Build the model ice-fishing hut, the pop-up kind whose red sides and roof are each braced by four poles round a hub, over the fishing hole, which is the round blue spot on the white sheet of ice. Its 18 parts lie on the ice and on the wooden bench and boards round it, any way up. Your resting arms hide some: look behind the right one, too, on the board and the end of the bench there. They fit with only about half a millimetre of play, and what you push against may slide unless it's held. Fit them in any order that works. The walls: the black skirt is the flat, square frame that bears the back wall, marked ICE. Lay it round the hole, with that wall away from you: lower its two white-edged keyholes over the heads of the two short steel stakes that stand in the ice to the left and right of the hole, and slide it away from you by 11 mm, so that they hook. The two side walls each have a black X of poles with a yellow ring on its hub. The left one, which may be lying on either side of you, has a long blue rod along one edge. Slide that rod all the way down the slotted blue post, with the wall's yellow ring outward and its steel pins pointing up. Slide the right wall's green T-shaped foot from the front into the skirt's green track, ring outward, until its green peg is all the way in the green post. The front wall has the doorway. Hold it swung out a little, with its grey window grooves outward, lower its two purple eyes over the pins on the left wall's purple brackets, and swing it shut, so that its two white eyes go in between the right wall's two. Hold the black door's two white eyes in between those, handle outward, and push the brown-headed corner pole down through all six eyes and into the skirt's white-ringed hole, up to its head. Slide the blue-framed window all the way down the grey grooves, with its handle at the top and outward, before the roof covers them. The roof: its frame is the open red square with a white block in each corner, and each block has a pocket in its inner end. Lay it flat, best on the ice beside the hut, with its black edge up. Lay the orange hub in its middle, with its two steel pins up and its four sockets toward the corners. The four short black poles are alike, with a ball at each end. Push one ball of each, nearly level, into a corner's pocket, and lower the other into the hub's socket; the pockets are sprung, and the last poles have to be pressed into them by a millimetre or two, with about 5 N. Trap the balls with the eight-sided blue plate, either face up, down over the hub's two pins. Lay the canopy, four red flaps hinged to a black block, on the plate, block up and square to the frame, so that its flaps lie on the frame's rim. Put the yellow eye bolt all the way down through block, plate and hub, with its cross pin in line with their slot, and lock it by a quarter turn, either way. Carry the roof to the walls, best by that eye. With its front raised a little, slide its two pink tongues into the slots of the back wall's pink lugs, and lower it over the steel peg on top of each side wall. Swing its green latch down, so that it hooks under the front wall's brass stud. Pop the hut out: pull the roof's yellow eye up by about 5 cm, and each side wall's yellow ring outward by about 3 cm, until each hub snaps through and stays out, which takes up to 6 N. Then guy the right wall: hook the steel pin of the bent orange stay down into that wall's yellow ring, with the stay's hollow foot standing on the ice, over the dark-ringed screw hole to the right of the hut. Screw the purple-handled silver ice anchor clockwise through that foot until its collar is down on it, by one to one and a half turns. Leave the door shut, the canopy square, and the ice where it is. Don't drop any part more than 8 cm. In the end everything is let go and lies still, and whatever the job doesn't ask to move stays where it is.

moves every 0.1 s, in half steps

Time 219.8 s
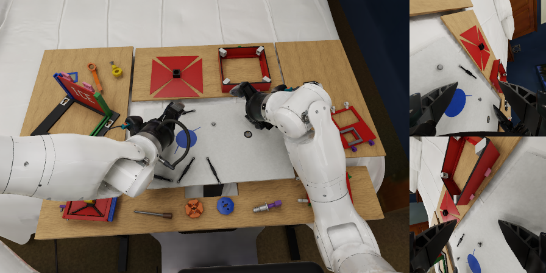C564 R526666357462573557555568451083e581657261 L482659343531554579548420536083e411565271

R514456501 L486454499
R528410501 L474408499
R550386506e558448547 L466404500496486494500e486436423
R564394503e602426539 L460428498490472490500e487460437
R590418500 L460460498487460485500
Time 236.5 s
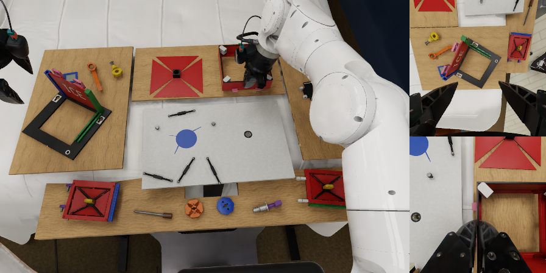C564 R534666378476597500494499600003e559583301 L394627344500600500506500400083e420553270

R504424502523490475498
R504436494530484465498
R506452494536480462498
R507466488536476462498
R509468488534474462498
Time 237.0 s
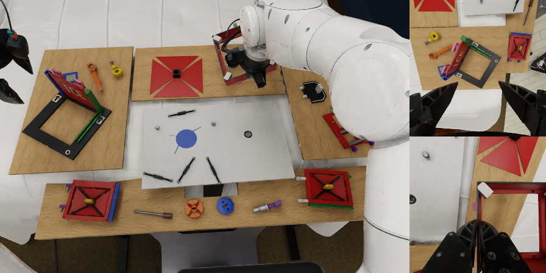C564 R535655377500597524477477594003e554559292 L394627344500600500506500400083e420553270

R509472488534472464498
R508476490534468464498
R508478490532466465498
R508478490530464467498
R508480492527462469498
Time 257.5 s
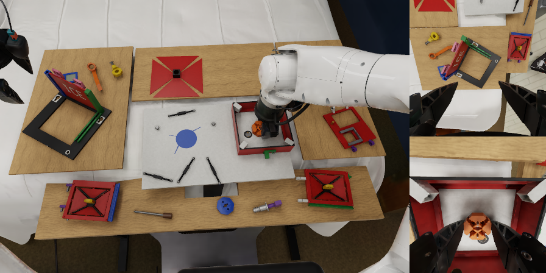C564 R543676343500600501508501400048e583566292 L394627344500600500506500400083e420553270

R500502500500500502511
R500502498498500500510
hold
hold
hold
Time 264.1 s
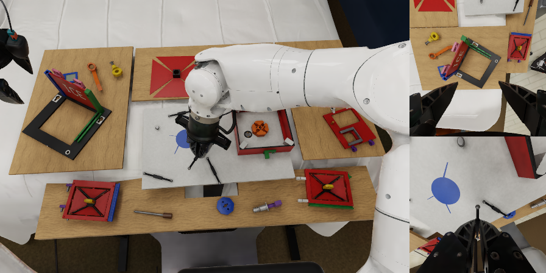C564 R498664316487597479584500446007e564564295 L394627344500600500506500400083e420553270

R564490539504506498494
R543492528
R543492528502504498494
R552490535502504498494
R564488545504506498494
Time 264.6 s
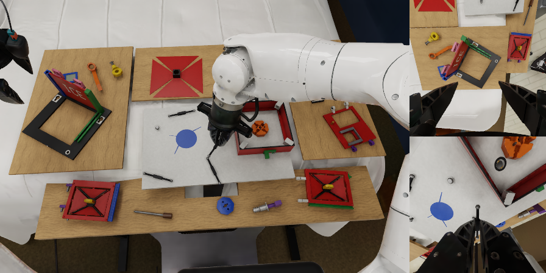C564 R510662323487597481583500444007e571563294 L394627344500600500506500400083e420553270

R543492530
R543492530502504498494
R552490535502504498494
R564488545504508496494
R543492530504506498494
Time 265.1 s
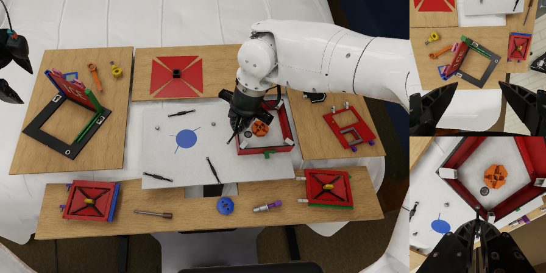C564 R524660333488598484580500440007e578563292 L394627344500600500506500400083e420553270

R541492530
R552490535502504498494
R564488543504508496494
R543492528
R543492530502504498494
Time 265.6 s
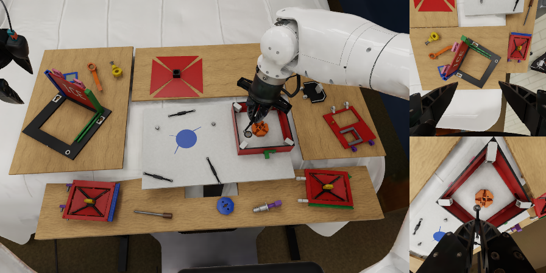C564 R536658340489598486578500438007e582564291 L394627344500600500506500400083e420553270

R549490532502504498494
R550492534504506498494
R541494526
R527496517
R517508513
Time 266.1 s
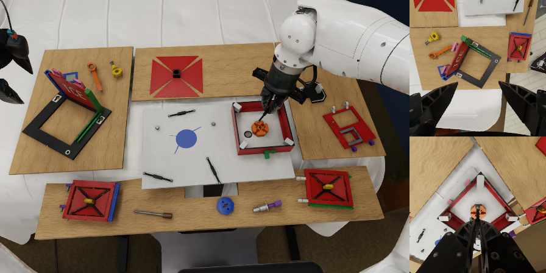C564 R545657346490599488577500436007e585565291 L394627344500600500506500400083e420553270

R514516509500502498494
R512518507
R510514506
R508512506
R506510506
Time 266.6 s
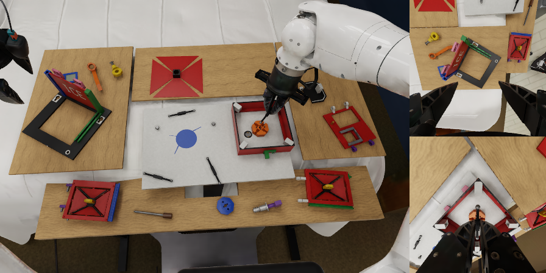C564 R547660348490599488576500435007e585567292 L394627344500600500506500400083e420553270

R506510506
R506510504502502500494
R506508504e494496500
R504504500e494494500
hold
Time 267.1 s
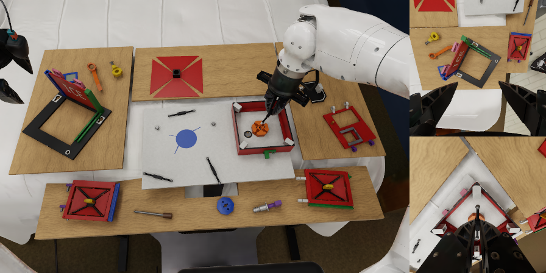C564 R549662348490599489575500434007e584567292 L394627344500600500506500400083e420553270

hold
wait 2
R498520500
R498536500
R502534496
R506524504
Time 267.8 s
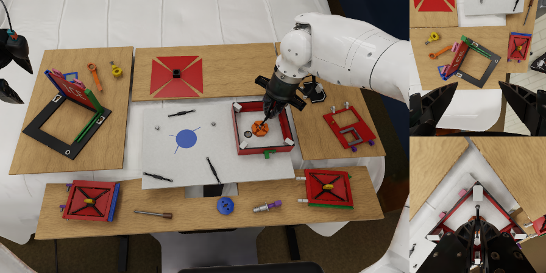C564 R548667348490599489575500434007e584569293 L394627344500600500506500400083e420553270

R508520510
R506514506
R508508508502500496494
R511504513504500494494
R508502508
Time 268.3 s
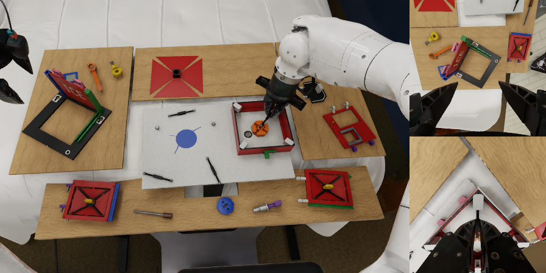C564 R550670350492599490575500434007e583571294 L394627344500600500506500400083e420553270

R508502508504500496494
R510502510506500494494
R508502506504500496494
R504502504508500494494
R504504504512500491494
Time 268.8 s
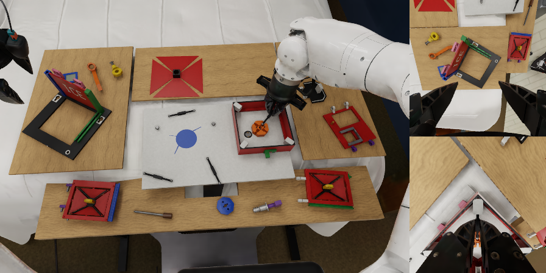C564 R552671352496600497575500434007e582570294 L394627344500600500506500400083e420553270

R502504500510500490494
R502502500508500490494
R502504500506498492494
R500504500506498494494
hold
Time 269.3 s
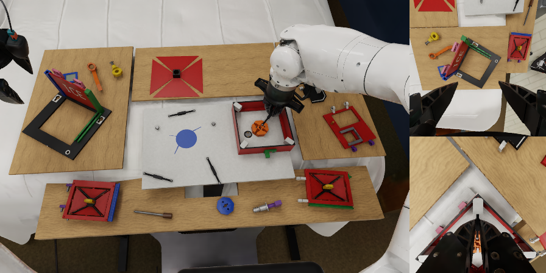C564 R552672353503600503575500434007e581567293 L394627344500600500506500400083e420553270

hold
hold
hold
R502500500500500498514
R502500500500500498512
R500500500500500500509
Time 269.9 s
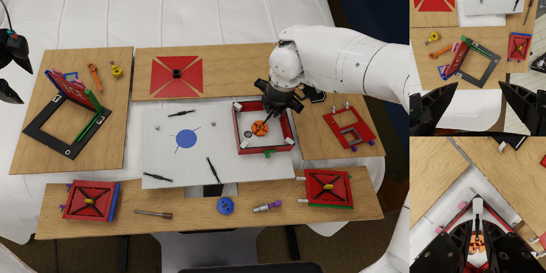C564 R552672353503600504575500434018e581566293 L394627344500600500506500400083e420553270

hold
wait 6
R500480500
R498462498
R479444487498488502500
R461436472494476502500
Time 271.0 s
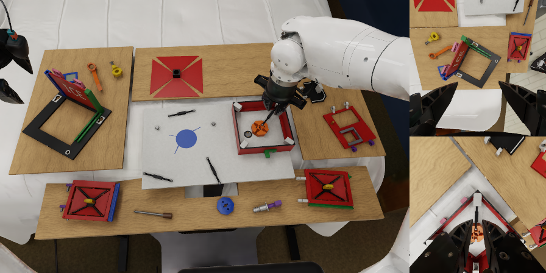C564 R550664350503600502579499438018e581563291 L394627344500600500506500400083e420553270

R440458455490462502500
R427484444488452501500
R423500436486448501500
R423498438486448501500
R423498436484448501500
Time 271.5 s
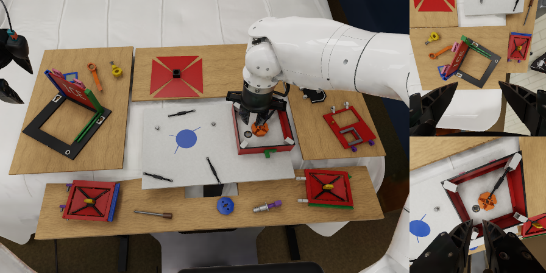C564 R532660336502600491597495478018e575560291 L394627344500600500506500400083e420553270

R423500436484448501500
R423500438486448501500
R423500436486448503500
R423500436486448503500
R423502436486448501500
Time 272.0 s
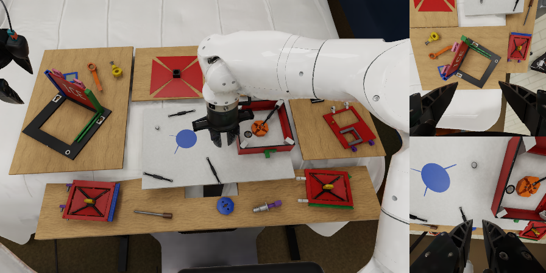C564 R515660321506598481598498520018e564561293 L394627344500600500506500400083e420553270

R443526445488460501500e465540520
R462548454492472502500e483554525
R483538471494486500500
R491514486
hold
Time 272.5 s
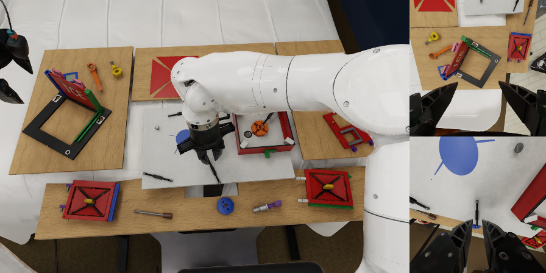C564 R506666312511597476591499541018e559568297 L394627344500600500506500400083e420553270

hold
hold
R500516496
R502530492
R504530490
R506524492
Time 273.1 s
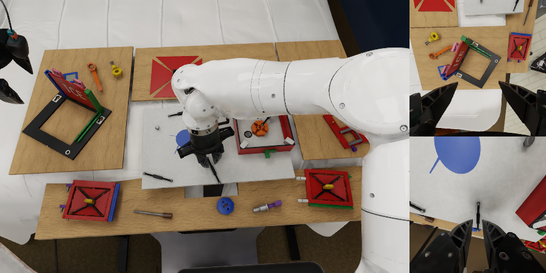C564 R506670311511597477591500541018e559571298 L394627344500600500506500400083e420553270

R506522494e514524509
R506520494e514524509
R500516494
R500512496
R502510498
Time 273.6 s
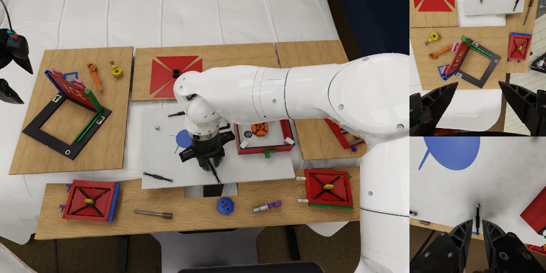C564 R507674310511597476591499541018e561575299 L394627344500600500506500400083e420553270

R502512496
R502514496
R502512496
R504506498500502500482
R504502500500502500482
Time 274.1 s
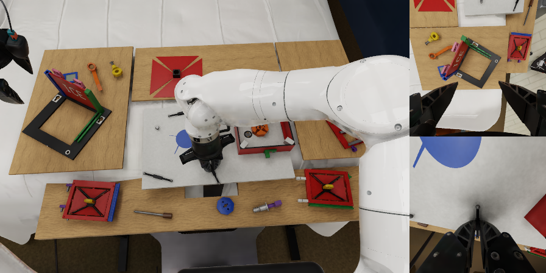C564 R507676309511597476591500541007e561576299 L394627344500600500506500400083e420553270

R504502500500500500494
R502502500500500500494
R502502500500500500494
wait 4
R502478500
R502454500
R513438515500514500494
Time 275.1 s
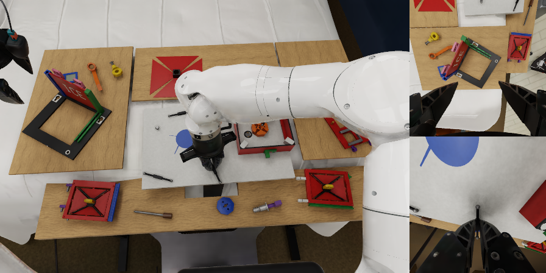C564 R508671309510596475592500539007e563573298 L394627344500600500506500400083e420553270

R525434525498526500494
R542454542498540500494
R550474548498550502494
R556484551496554500494
R554482549496554500494
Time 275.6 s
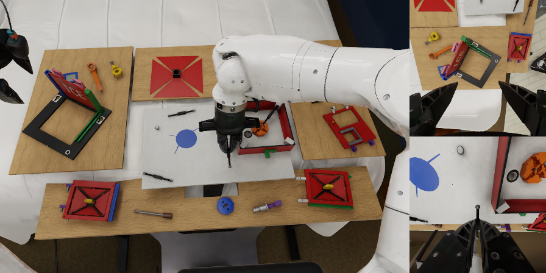C564 R517663318501595470600501506007e572568296 L394627344500600500506500400083e420553270

R554482549496552500494
R556482549496552502494
R554482551496554502494
R554482549496554500494
R554484549496552500494
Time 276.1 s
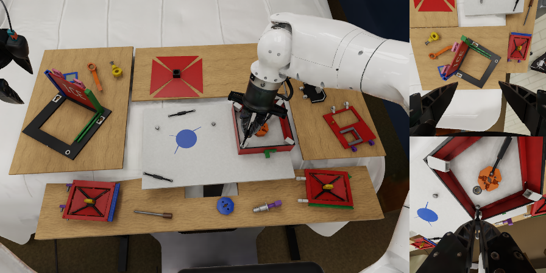C564 R531658330484594470589501455007e582568293 L394627344500600500506500400083e420553270

R554484549496552502494e523492489
R540512536496538502494e508500496
R529540525498524500494
R512532509498510500494
R506512500
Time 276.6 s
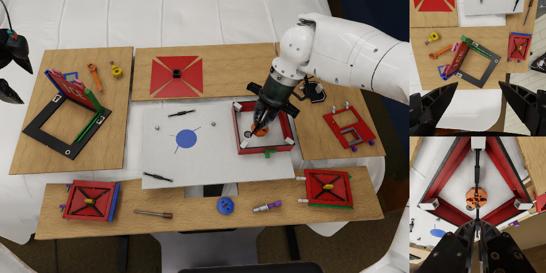C564 R539662337476593472576500435007e585570293 L394627344500600500506500400083e420553270

hold
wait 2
R500516502
R500532502
R500528498
R498522496498498500494
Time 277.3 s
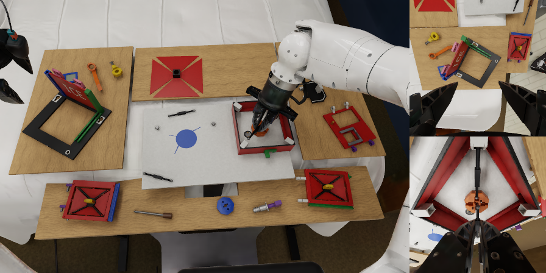C564 R539667337476593472576500435007e585572294 L394627344500600500506500400083e420553270

R494522496
R496518496
R494508494
R490504490498498502494
R492502492
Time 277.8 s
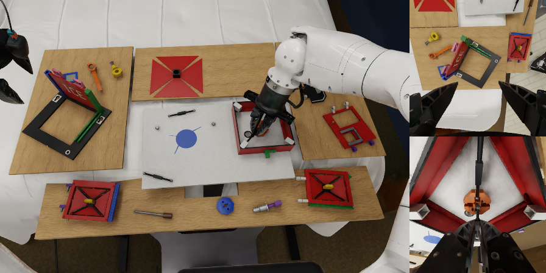C564 R537670335476593471577500436007e584573295 L394627344500600500506500400083e420553270

R492500492
R488500491496500502494
R492500494
R492500494498500504494
R488500491496500504494
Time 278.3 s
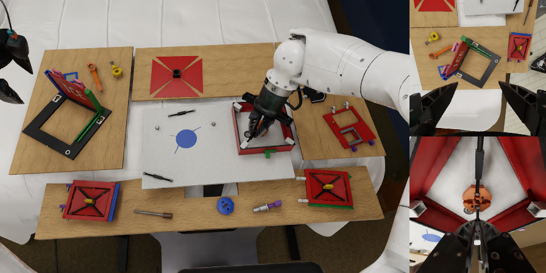C564 R536670334474592469577500436007e584574295 L394627344500600500506500400083e420553270

R490500492e492496502
R494500498
hold
hold
hold
R496502498496500506494
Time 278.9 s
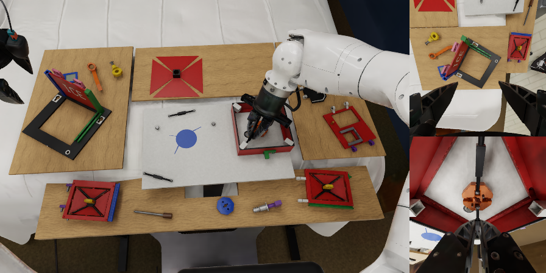C564 R535670333474591468577499436007e583574295 L394627344500600500506500400083e420553270

R496504498490500510494
R498506498488500509494
R498506502492500508494
R496506500492500508494
R498506500492500508494
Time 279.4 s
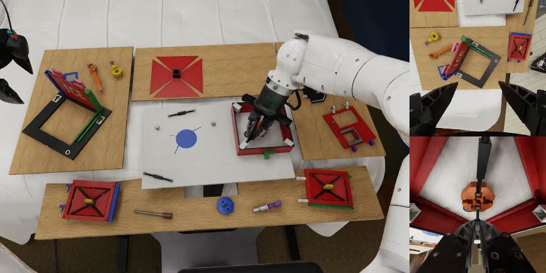C564 R535671332467585459577500437007e582579297 L394627344500600500506500400083e420553270

R498508498494500504494
R496508500e488500503
R496506498e490494502
R500504498
R500504498
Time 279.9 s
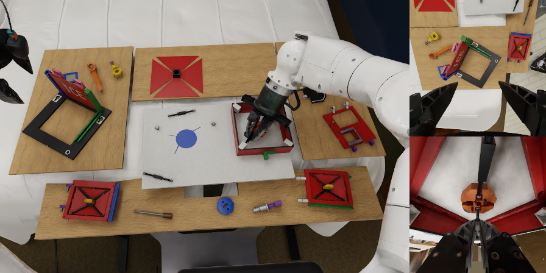C564 R534671332466584458577500437007e581580298 L394627344500600500506500400083e420553270

R500504498
R500504498
R500504498
R500504498
R500504498
R500504498
R500504498
R500504498
R500504498
R500504498
R500504498500502500514
R500504498500502500512
R502504496500500500509
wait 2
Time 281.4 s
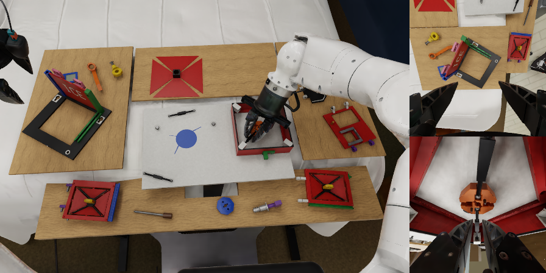C564 R534672332465584458577500436018e581580297 L394627344500600500506500400083e420553270

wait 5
R508484508
R513468517
R500444536500508500500
R484430545500514500500
R456446546504520500500
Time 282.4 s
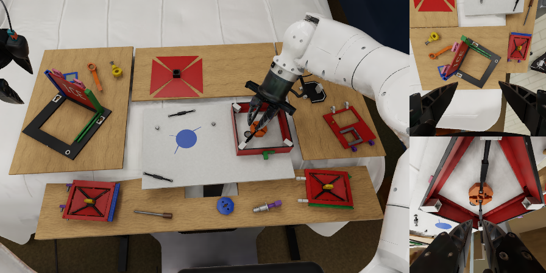C564 R534661339463584460572499431018e580579297 L394627344500600500506500400083e420553270

R438466537504522500500
R435474529502522498500
R434480531502522498500e460486506
R432486531502522500500e458490506
R436492531500524498500
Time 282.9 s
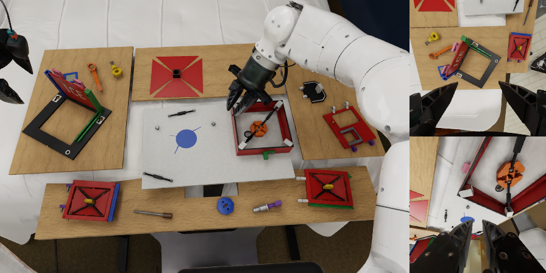C564 R518656347457585470556499417018e571576299 L394627344500600500506500400083e420553270

R434496531500524498500
R430502531502524498500
R431504527502524498500
R433510527500522500500
R435516527500520500500
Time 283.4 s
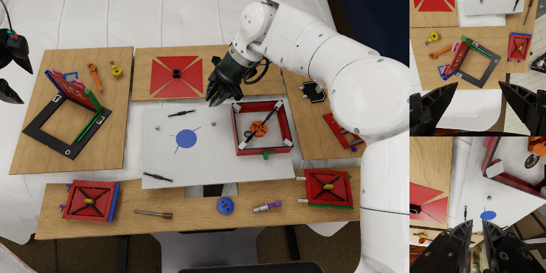C564 R502657355453586481536499407018e563578300 L394627344500600500506500400083e420553270

R443518523500520500500
R457512514500514500500
R470516507500508500500
R472520503
R476520501500504500500
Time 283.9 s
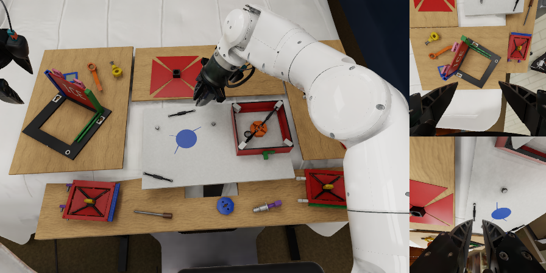C564 R493662358452587486527500404018e557582301 L394627344500600500506500400083e420553270

R480516501
R484512499
R484512499
R486510499500504502500
R486508499
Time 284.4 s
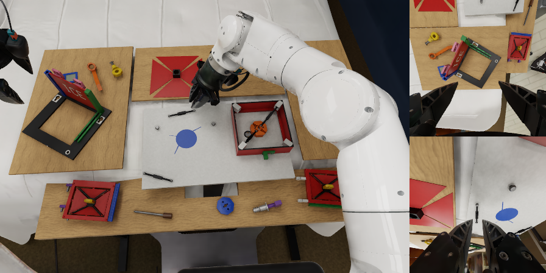C564 R490665359452587488525501403018e555584301 L394627344500600500506500400083e420553270

R488508497
R488506499
R490504498
R494500500
R496500500
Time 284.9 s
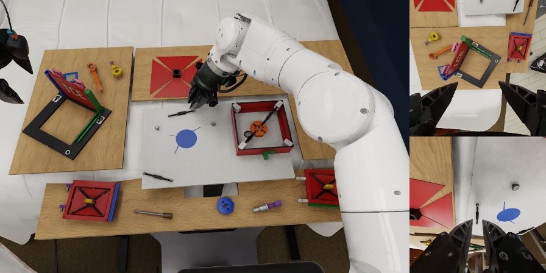C564 R489666359452587488525501403018e554585301 L394627344500600500506500400083e420553270

R496498498
R494498498
R496498498
R496498500
R496498500
R496498500
R496500498
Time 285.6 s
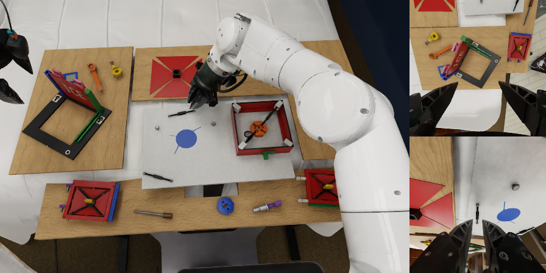C564 R489666359452587488525501403018e554585301 L394627344500600500506500400083e420553270

R496500498
R496500498
R496500498
R488514495
R480528493
R482528493
R486522495
R488518497
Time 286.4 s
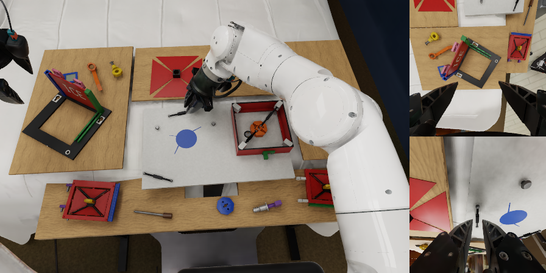C564 R486671358451587488525500403018e552589302 L394627344500600500506500400083e420553270

R488518497
R492514498
R494512498
R494510498
R494512498
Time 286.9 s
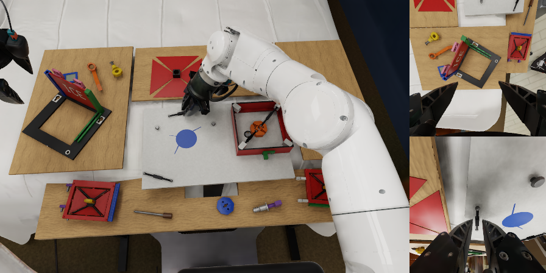C564 R484674357451586488525500403018e550591302 L394627344500600500506500400083e420553270

R494512500
R496512500
R498508498500500498482
R500504500500500498482
R500500500500500500494
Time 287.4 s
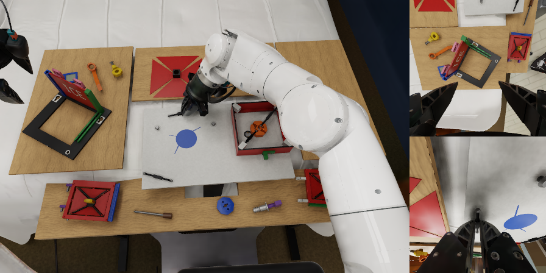C564 R483676357452587488525500403007e549593301 L394627344500600500506500400083e420553270

R500500500500500500494
R500502500500500500494
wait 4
R500474498
R500448498
R528432495500514500494
R555436487500526498494
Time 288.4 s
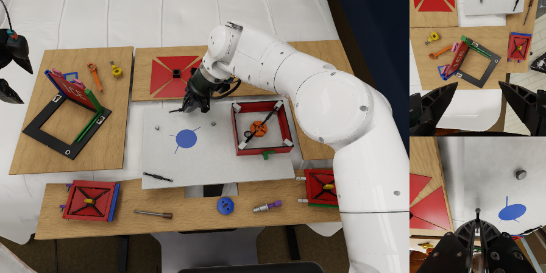C564 R484669356452587490521500402007e553585301 L394627344500600500506500400083e420553270

R587450474498534496494
R600466467498540496494
R612478463498544496494
R608476463498542496494
R608476463498542496494
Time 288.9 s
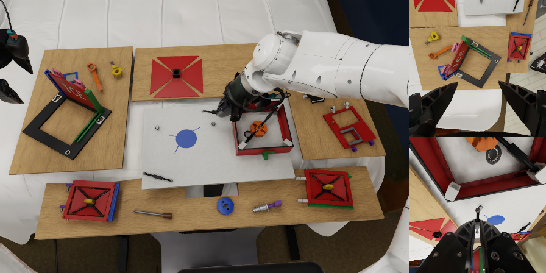C564 R512662348456589508481499402007e583564290 L394627344500600500506500400083e420553270

R606476465500544496494
R606478463500544496494
R606478463498544496494e594486422
R606478463498544496494e592494418
R602476465500544498494
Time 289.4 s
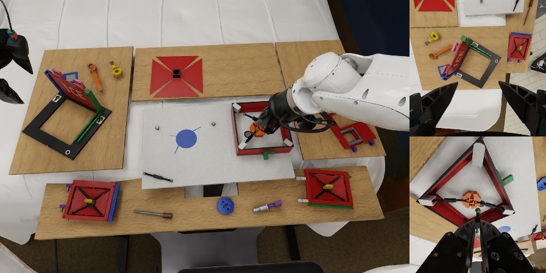C564 R540657340467592523443500418007e604559273 L394627344500600500506500400083e420553270

R573506473500532500494
R545538484500518500494
R519532489498508500494
R504512492
hold
